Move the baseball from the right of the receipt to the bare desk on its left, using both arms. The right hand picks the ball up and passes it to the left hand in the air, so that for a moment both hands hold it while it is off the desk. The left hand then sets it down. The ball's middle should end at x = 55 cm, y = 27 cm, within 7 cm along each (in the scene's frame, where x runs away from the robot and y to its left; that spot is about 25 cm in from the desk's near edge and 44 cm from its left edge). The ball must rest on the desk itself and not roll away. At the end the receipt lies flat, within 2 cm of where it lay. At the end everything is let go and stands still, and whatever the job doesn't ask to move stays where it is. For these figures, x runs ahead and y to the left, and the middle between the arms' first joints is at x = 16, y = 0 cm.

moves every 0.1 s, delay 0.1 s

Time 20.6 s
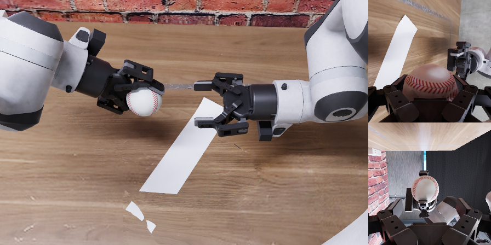C556 R503652360400504500500499400085e558544303 L483654364583556501556417499070e433536279

R529500503 L451500490499499518490
R524501505 L461498491499498514490
R525501506 L460500492500498514490
R527502506 L457504491500499516490
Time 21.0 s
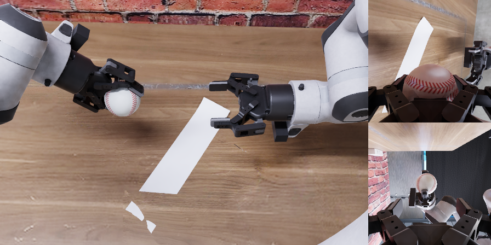C556 R512651360400504500500499400085e561544303 L470655364573568500568427499070e432535273

R531502506 L451508491499499518490
R525503506 L462505492499498514490
R521504507 L462508493500498514490
R518506506 L460512492500499516490
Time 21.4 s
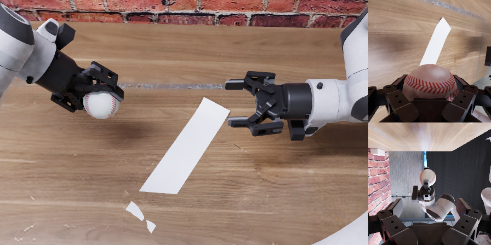C556 R520650360400504501499500400085e563544302 L459658363563578500578437499070e432535271

R517506506 L455517492500499519490
R513507506 L464512492500498514490
R509507507 L465515493500498515490
R504507507 L464520493499499516490
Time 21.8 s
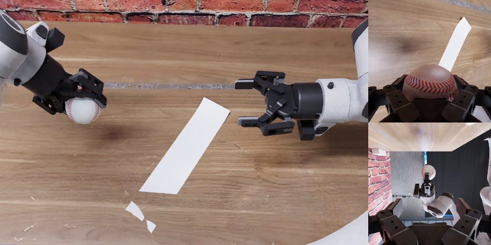C556 R524650360400504501499500400085e565545303 L448663363551586501586449499070e431535271

R502507506 L460526494499499518490
R501507506 L469521495499499514490
R501507506 L471527496499499515490
R501507506 L471532496500499516490
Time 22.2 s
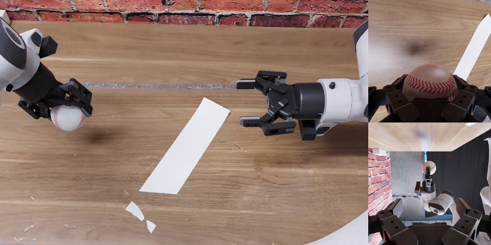C556 R524650360400504501499500400085e565545303 L439668362539592500592461499070e431535273

R501507506 L469538496500499518490
R501507506 L476530496499499514490
R500506504 L480533496499499514490
R499504502 L482533498500499515490
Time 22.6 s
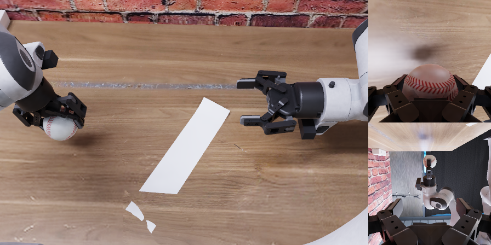C556 R525651361400504500500499400085e565546305 L431679361524597500597476499070e430536280

R499501501 L484533499500499515490
L487531498500498513490
L490525499500498510490
R498499500 L492521499501499508490
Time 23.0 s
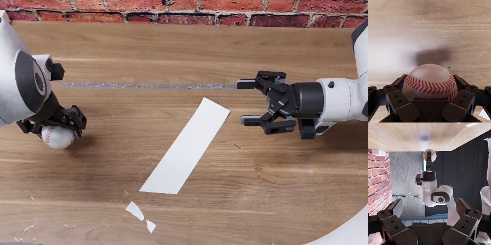C556 R525652362400503499501499400085e565547306 L428687361512599499599488500070e430538286

R498500499 L495517500501499507490
R498500499 L496514500501499506490
R498500499 L497512499501499506490
R498500499 L497510499501499505490
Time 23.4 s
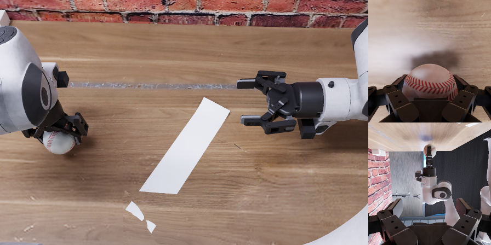C556 R525652362400503499501499400085e565547307 L426693361506600499600494500070e429540292

L498510500501499505490
L498510500502499505490
L499508500502499504490
L499505500501499503490
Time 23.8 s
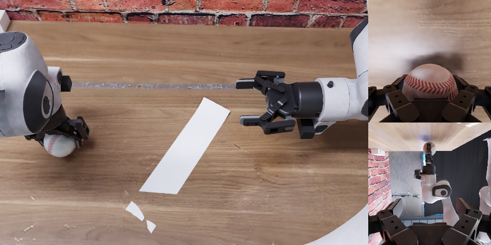C556 R524652361400503499501499400085e565547307 L426695361502600499600498500070e428541295

L500503500
hold
hold
L499499502
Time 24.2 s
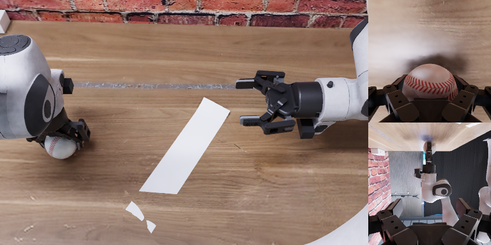C556 R525652361400503499501500400085e565547307 L426697360501600498600499500070e429542296

L499499502
hold
L500502501
L500505501
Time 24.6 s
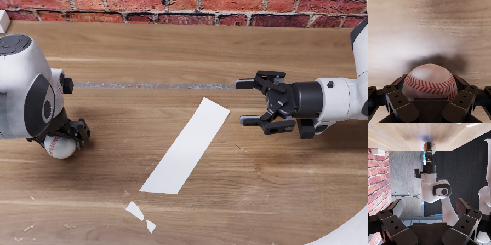C556 R525652361400503499501500400085e565547307 L426696361501600499600499500070e429542296

L500508500
L500511500
L499509500
L500509500
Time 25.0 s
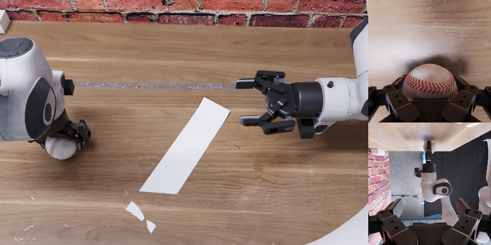C556 R524652361400503499501500400085e565547307 L426699360500600499600500500070e429542298

L500509501
L500512501
L500500500
hold
L500499500
L500498499
L500497499
L500497498
L500497498
L500497498500500500515
L500497498500500500515
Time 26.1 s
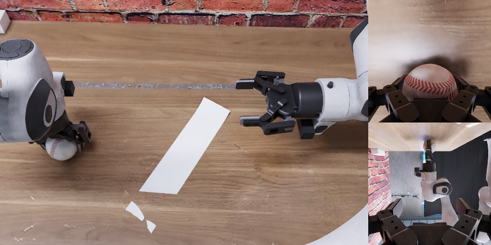C556 R524652361400503499501500400085e565547307 L426699360500600499600500500070e429543298

L500497498500500500515
L500497498500500500509
L500497498
L500497498
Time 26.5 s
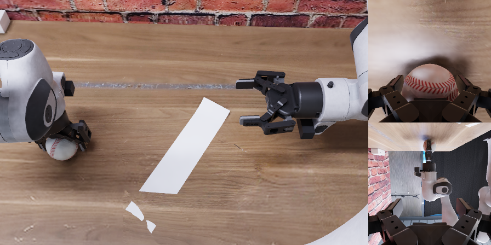C556 R524651361400503499501500400085e565547306 L426699361500600499600500500085e429543298

L500497498
L500497497
L500498497
L500499496
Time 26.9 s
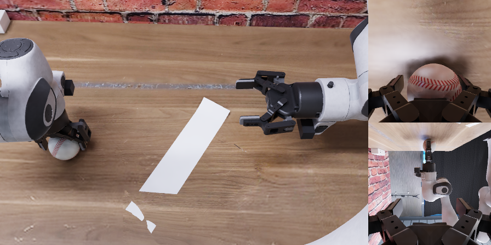C556 R524651361400503499501500400085e565547306 L426698361500600500600500500085e429542298

L500499496
L500490496
L500480496
L500461496
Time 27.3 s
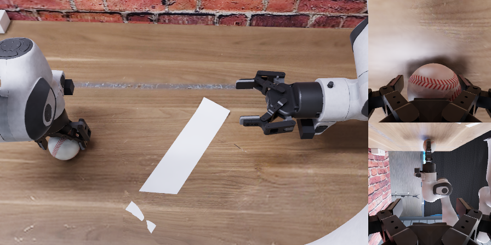C556 R524651361400503499501500400085e565547306 L426697361500600500600500500085e429541294

L501445496
L501433495
L502427494
L502436493
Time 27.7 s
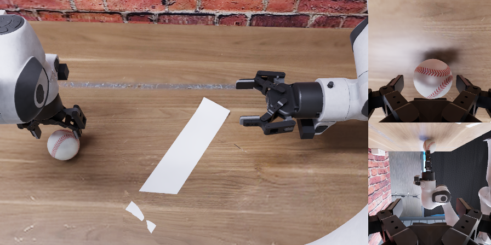C556 R524652361400504499501500400085e565547306 L425684362499600499600501500085e430537284

L503448492
L504469493
L504486493
L504498494
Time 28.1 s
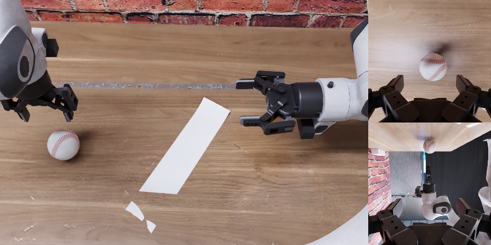C556 R524652361400504499501500400085e565547306 L425668362499600501600501501085e431535268

L504503494
L504504494
L504503496
L504503496
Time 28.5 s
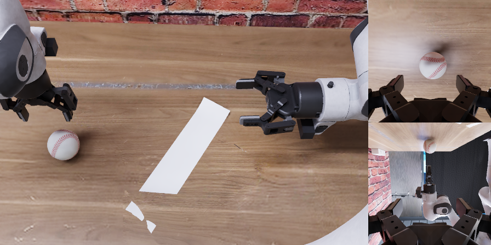C556 R524651361400504499501500400085e565547306 L425667361499600501600501501085e432535266

L504502497
L504502497
L504502497
L504502497
L504502497
L503502497
L502502498
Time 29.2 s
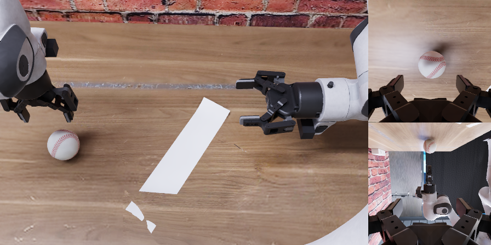C556 R524652361400503499501500400085e565547306 L425667360500600500600500501085e432535266

hold
hold
hold
hold
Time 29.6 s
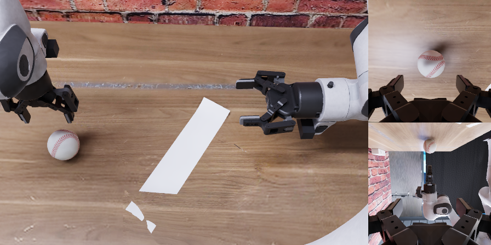C556 R524652361400503499501500400085e565547306 L426668360500600500600500501085e432535266

hold
hold
hold
hold
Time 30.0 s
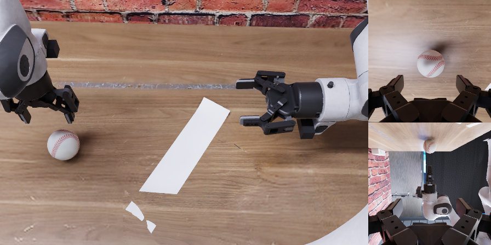C556 R524652361400503499501500400085e565547306 L426668360500600499600500500085e432535266

hold
hold
hold
hold
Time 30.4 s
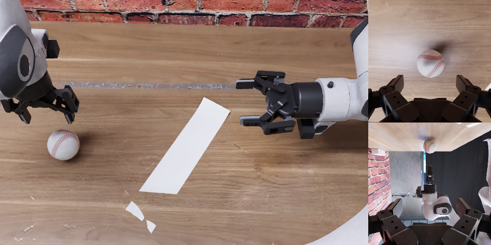C556 R524652361400503499501500400085e565547306 L426668360500600499600500500085e432535266

hold
hold
hold
hold
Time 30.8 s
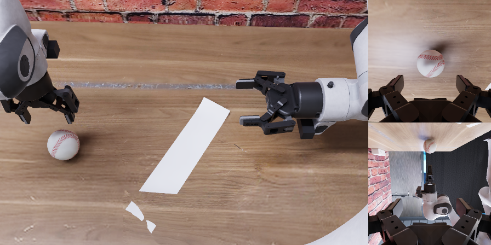C556 R524652361400503499501500400085e565547306 L426668360500600499600500500085e432535266

done
